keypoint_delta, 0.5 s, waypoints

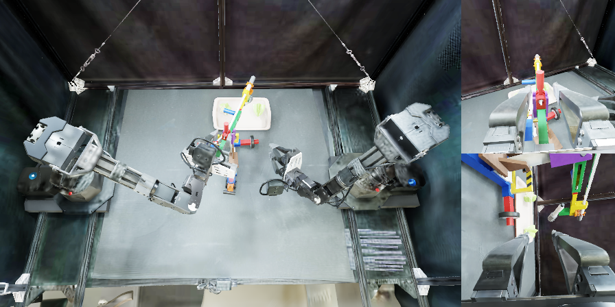R 149 852 403, -59 24 77, 0 -95 30, 28. L -12 720 385, 37 5 93, 93 -3 -37, 30. Camera 974, 1 91 42, 100 -2 0

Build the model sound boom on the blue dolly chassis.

R500500500500504499500496501 L510501531506500498498500502
